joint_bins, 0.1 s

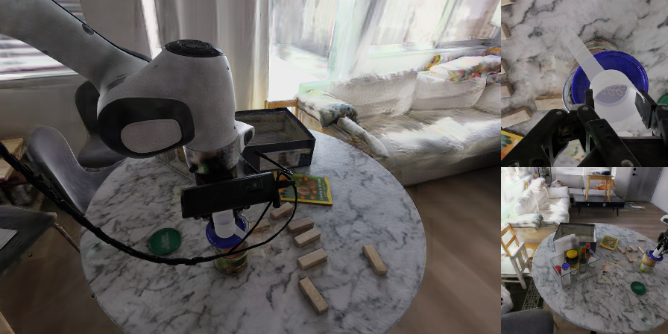R joints -23 7 -5 -129 9 143 -84, 506 -248 166, 12 2 -99, -75 66 -8, 46. Camera 224 -507 569, 67 46 -58, 58 -82 1

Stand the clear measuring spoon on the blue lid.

128 128 128 128 128 128 128 17
